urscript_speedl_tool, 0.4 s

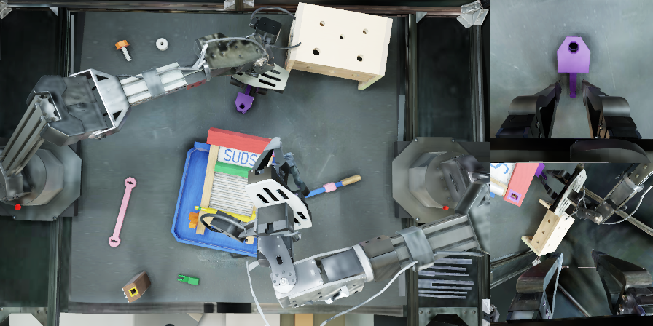R 72 564 48, 3 56 83, -48 -72 50, 40. L 29 825 225, 1 100 0, -95 1 32, 26. Camera 859, 2 100 5, 100 -2 0

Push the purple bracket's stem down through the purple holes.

speedl(in_tool([0.000, 0.000, 0.000, 0.00, 0.00, 0.00]), a=5) # right
rq_move(88) # right
speedl(in_tool([0.000, 0.000, 0.030, 0.00, 0.00, 0.00]), a=5) # left
rq_move(145) # left
